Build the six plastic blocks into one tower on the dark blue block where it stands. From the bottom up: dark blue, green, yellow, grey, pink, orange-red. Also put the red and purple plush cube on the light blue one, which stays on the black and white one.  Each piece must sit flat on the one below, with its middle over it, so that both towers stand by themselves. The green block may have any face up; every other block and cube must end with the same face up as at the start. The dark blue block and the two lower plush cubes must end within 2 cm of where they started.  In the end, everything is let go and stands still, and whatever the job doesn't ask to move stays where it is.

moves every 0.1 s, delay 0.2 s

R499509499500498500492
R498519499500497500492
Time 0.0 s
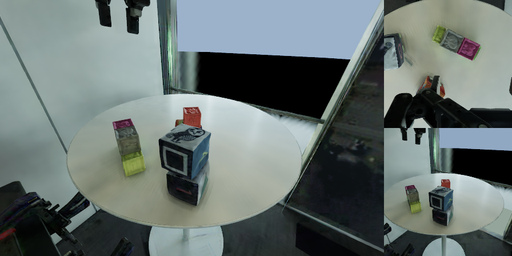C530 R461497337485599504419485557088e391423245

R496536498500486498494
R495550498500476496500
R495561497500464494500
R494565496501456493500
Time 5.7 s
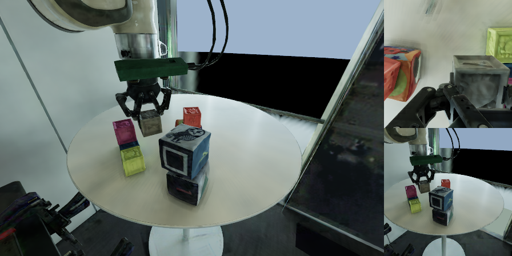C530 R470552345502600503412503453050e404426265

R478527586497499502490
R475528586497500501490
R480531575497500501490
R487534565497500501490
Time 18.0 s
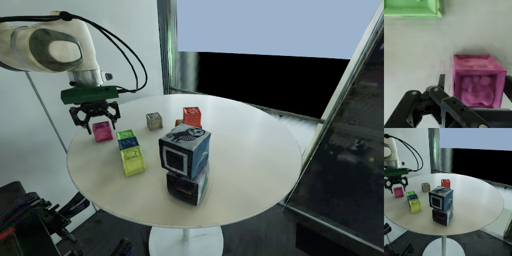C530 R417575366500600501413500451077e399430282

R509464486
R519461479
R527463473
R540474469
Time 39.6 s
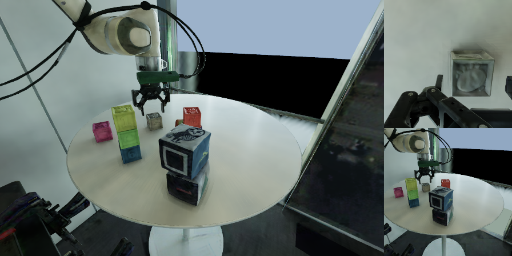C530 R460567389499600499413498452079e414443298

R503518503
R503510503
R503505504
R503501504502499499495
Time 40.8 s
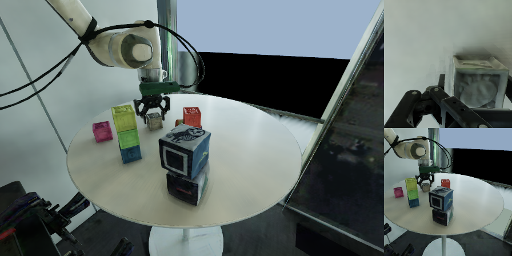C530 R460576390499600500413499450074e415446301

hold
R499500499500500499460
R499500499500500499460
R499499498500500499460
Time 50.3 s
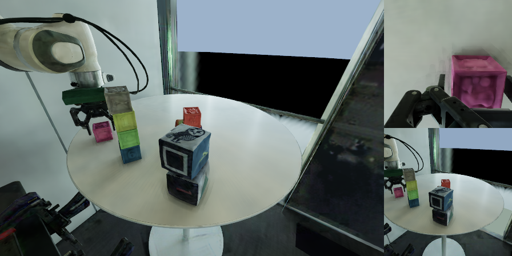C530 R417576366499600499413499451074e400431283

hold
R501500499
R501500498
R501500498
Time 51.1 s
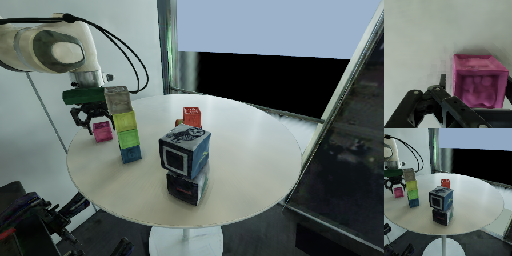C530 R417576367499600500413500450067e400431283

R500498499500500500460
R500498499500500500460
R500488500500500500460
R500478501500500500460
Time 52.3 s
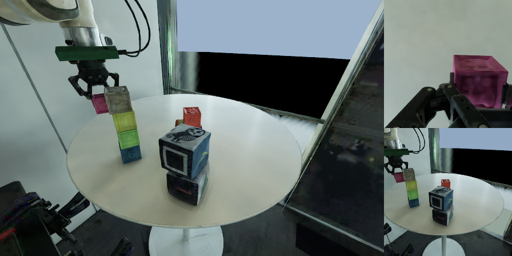C530 R424545371503600501412503452050e395425267

R540425453
R543435446500498503490
R542457442500498503490
R540475441500497502490
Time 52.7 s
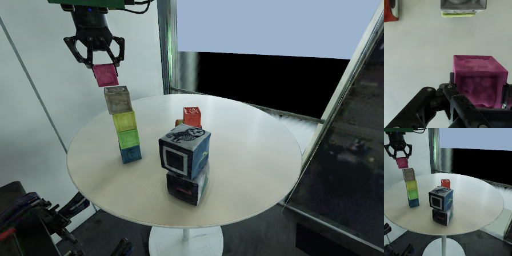C530 R438521361503600502411504455050e392423253

R528496452499497502490
R516511463499497501490
R504517477499496501490
R499516489500496501490
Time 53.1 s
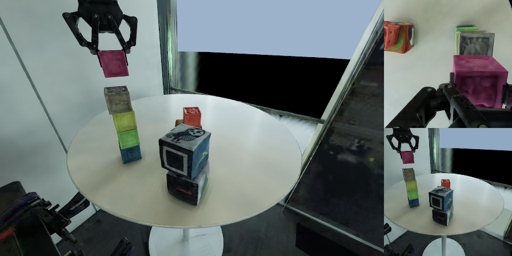C530 R452514345502600502410503456050e390423243

R497509496501496500490
R498503499501497500490
R498498500501497500490
R499496501501497500490
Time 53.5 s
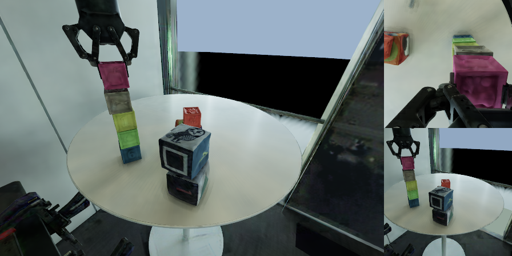C530 R453519341501600501411501455050e389423242

R499496501501497500490
R499496501501497500490
R499496501
R499496501
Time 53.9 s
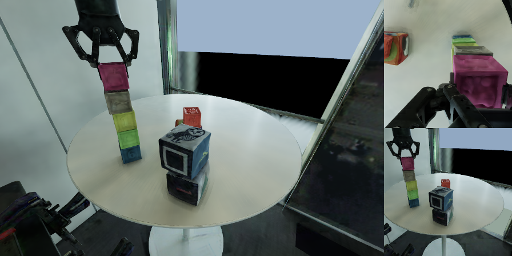C530 R453519341501600501411501454050e389423242

R499497501
hold
hold
hold
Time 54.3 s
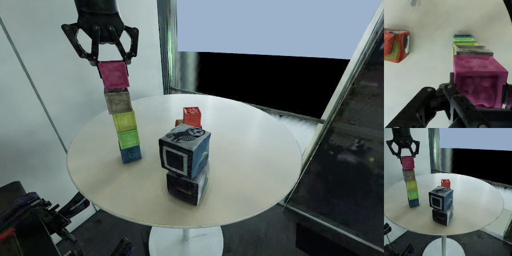C530 R453518341501600502412502453050e389424241

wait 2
R498505500
R498509499498500502490
R498510499
R498510500
R499508501498500502531
R500506501499500501531
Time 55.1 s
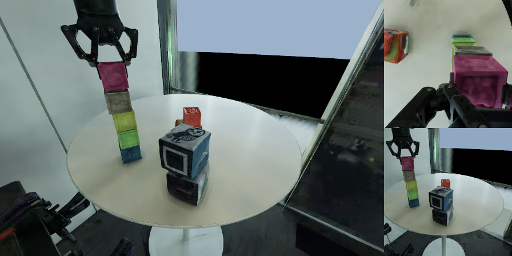C530 R452519340501600501412501453050e389424241

R500505502499500501531
R500504502499501501523
R500494501499501501514
R500484500499501501505
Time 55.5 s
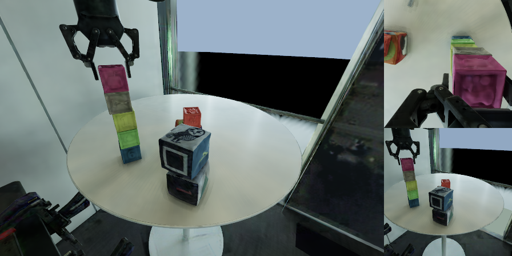C530 R452520340501600500412501453070e389423242

R503470501
R505458501
R514452504
R522450507
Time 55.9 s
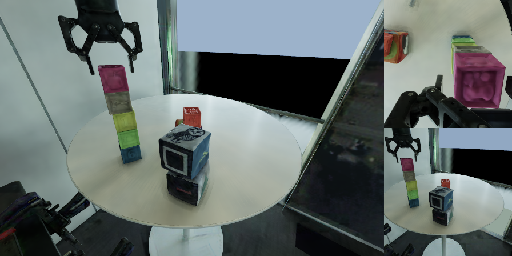C530 R453517341500600500412500453080e389423242

R539461514
R554473522499502502500
R566500529498509502500
R573522534497515503500
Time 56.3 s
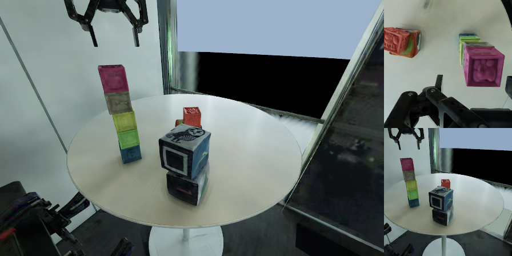C530 R459503343502600502412502453080e391423244

R571548534496519502500
R569565535497523501500
R561577532498522501500
R555582529498520500500
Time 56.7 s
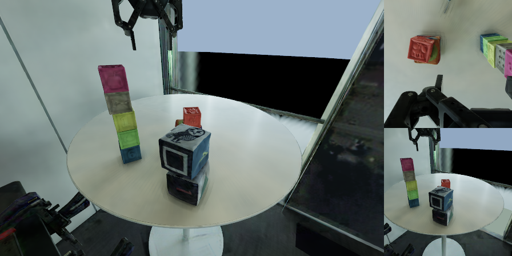C530 R478508350500600502407501465080e400424258

R547576524499516500500
R541569521499512499500
R532552518500509499500
R526538515500506499500
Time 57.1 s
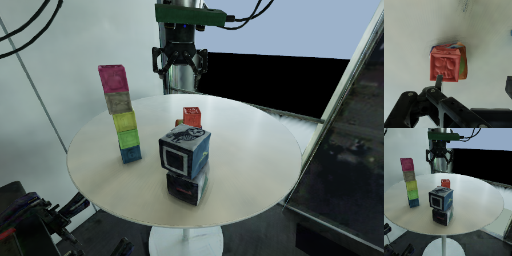C530 R492533356499600500402499481080e412430274

R517520512500504499500
R511507509500503499500
R507499507
R505496506
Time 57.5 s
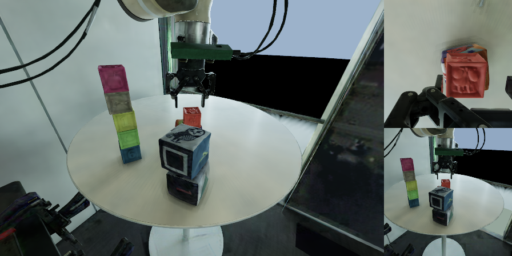C530 R499546359499600499401499485080e418435282

R504497505
R503498504
R502500503
R502501502
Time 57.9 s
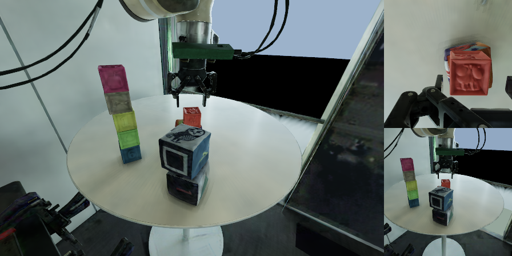C530 R500545360500600500401500486080e419435283

hold
hold
hold
hold
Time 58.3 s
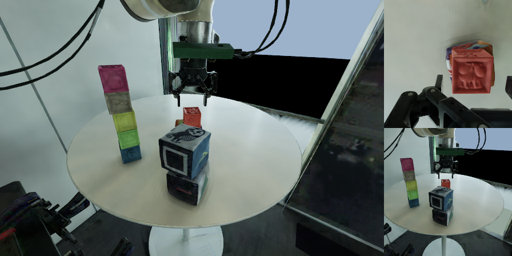C530 R500545360500600500401500487080e419436284

hold
R499499499
R498499499
R498499499
R498499499
R498509499500501500500
R499519498
R499527498
R500532499
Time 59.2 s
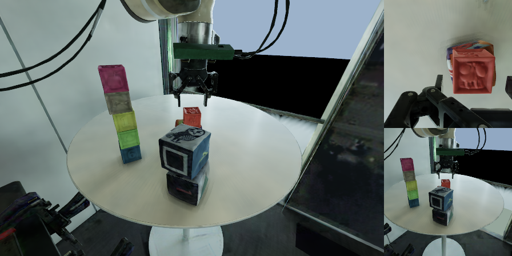C530 R500546361500600500401500487080e419436284

R501527500
R501520501
R501512501
R500507501
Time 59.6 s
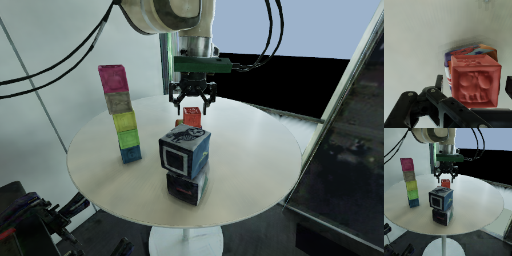C530 R500553360499600498401498488080e421438286

R500504501502500499494
R500503501502500499494
R500503501
R500503500
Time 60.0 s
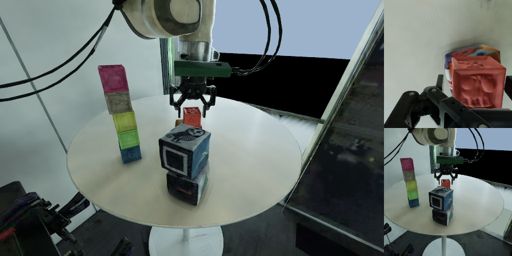C530 R500555360499600498401498489076e421439287

R500503500
R500503500
hold
hold
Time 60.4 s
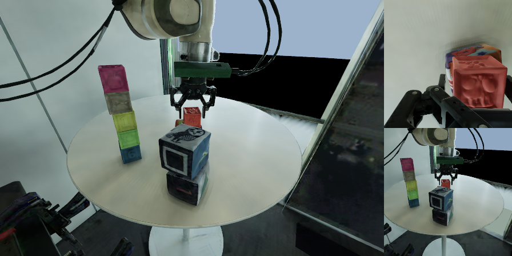C530 R500555360499600499401499489074e421439287

hold
R499498500
R499498500500500500460
R499497500500500500460
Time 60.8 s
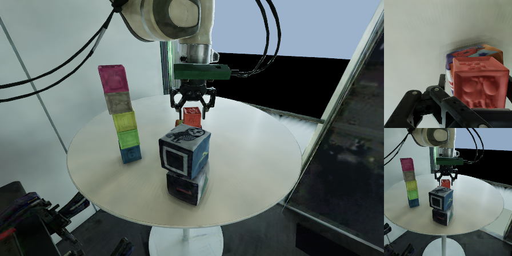C530 R500556360500600500401500489074e421439287

R499497499500500500460
R499497499500500500460
R499496499500500500460
R499497498500500500460
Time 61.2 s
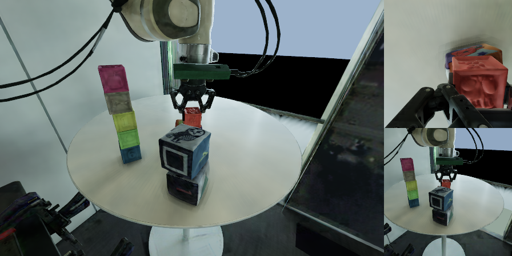C530 R500556361500600500401500489051e421439287

R498489498500500500460
R497480498500500500460
R489462496500502500490
R481448493499505501490
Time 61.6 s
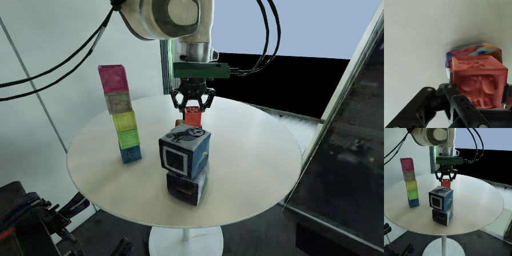C530 R500555361500600500401500489050e421438286

R470434489499518501490
R462425486498530501490
R458426483498542501490
R457430481498549501490
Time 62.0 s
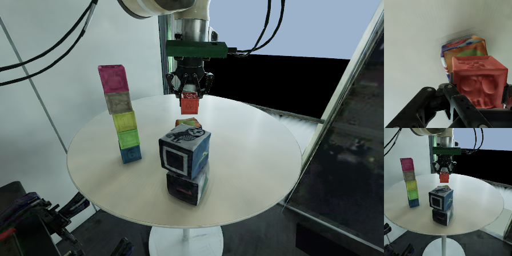C530 R497541361499600503400500498050e416434281

R460438478498554500490
R462444476498556500490
R460447473498556500490
R458448471498556500490
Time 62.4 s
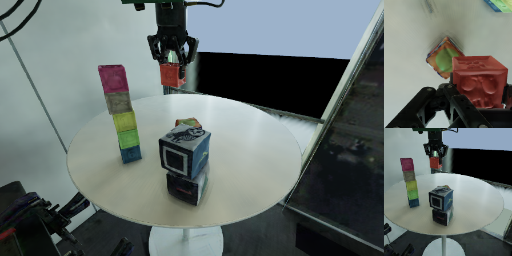C530 R485519359500600504411498545050e407427268

R449452467497543500490
R442456462497530500490
R440473461497517500490
R441489460498509499490
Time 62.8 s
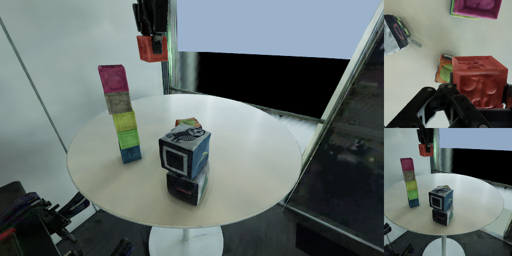C530 R472503353500600504443497582050e398424255

R455507466498505499490
R467519472497503499490
R483522480497503499490
R494521489498502498490
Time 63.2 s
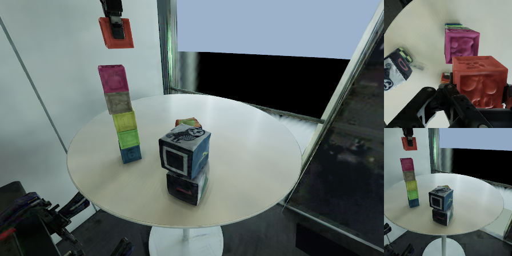C530 R455499344500600504451497587050e389423241

R500514495499502498490
R503507499
R504502500
R504499500
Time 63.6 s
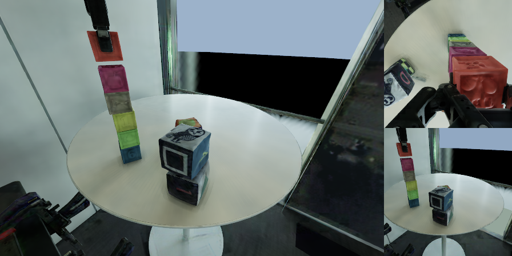C530 R451505340499600503452497588050e387424237

R504499500
R504499500
R503499500
R502499500
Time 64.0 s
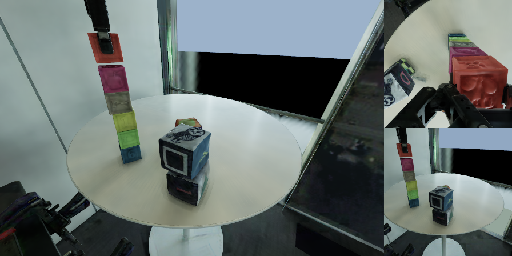C530 R452505340500600502452498588050e387424237

hold
hold
hold
hold
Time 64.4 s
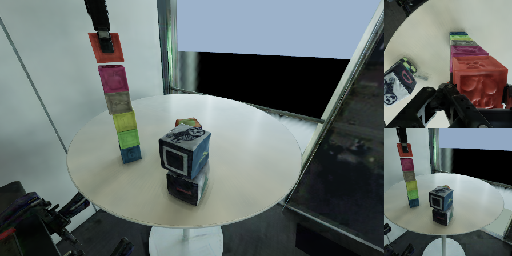C530 R452505340501600502453499588050e387424237

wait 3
R500503501499500501490
R500507501
R500508501498500501490
R500509501
R500508501498500501531
R501507501498500501531
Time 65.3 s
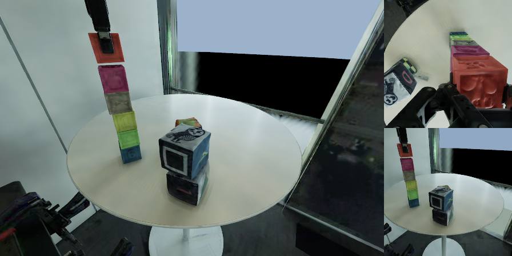C530 R452505340501600502453499588050e388424237

R501507501498500501531
R501506501498500501523
R502498501499500501514
R504489501499500501505
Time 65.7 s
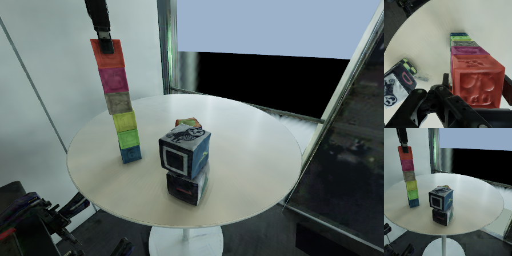C530 R452506340501600501453499588070e388424238

R513488506
R521490510499500502500
R529504514497501504500
R535516518495500506500
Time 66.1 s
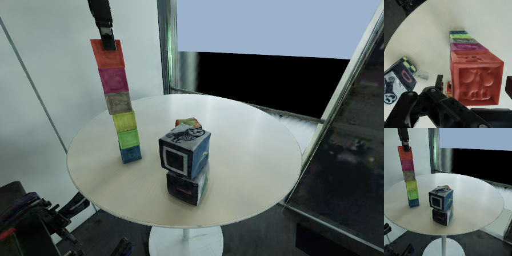C530 R454505341501600502454499589080e389424239

R542531523494501509508
R547542528493502512508
R552553532493503516506
R556560533492504518500
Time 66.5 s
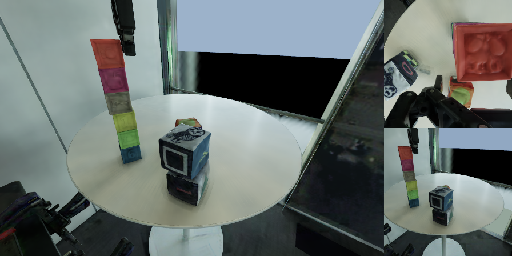C530 R463510345498600499456500590085e395424250

R557566533492504520500
R557568533492504520500
R556568534494503517500
R555566535496502515500
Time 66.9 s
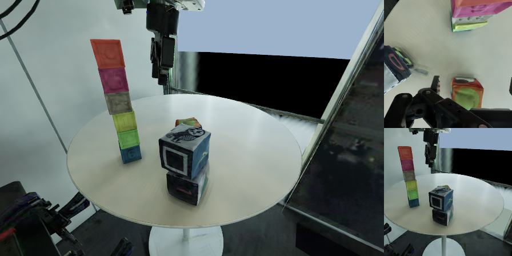C530 R478528352483598492462501592088e410429272

R550559533498500511500
R545551531500499508500
R534537526501499506500
R525524522502499505500
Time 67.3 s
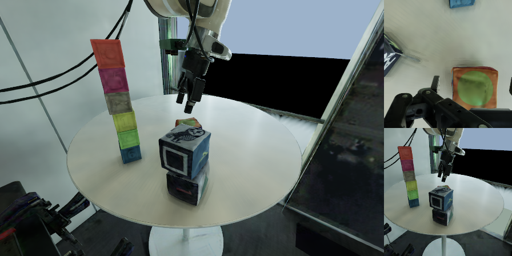C530 R494549359473595487465503594088e426444292

R514509517502499505500
R507499512503499505500
R502494509503499505500
R500492506503499505500
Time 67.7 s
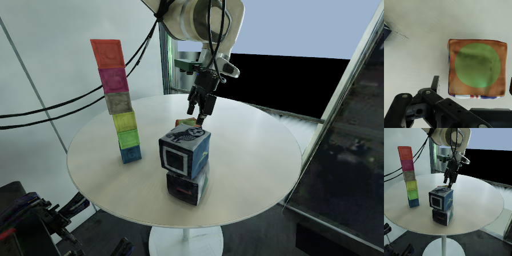C530 R501560363472595485465504594088e433456300

R498493505503499505500
R498494504503499505500
R499496503503499504500
R500498502502500502500
